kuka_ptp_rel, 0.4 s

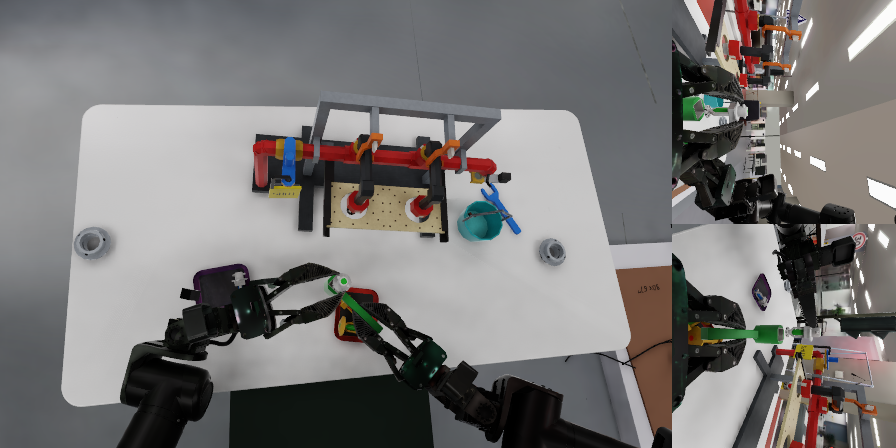R joints -4 -48 63 -117 -24 -4 -21, 331 21 98, 71 66 -24, 68 -73 1, 14. L joints -4 39 -33 -83 50 -34 -61, 373 77 195, 23 -94 26, -97 -23 2, 29. Camera 306 191 850, 24 -17 -95, -7 -98 16

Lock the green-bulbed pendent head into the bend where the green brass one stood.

R: PTP_REL {A1 0.03, A2 0.04, A3 0.05, A4 0.27, A5 0.03, A6 -0.24, A7 0.03}
R: GRIP(0.0)
L: PTP_REL {A1 -0.53, A2 -0.50, A3 -0.09, A4 1.16, A5 0.27, A6 -0.41, A7 -1.16}
L: GRIP(9.3)
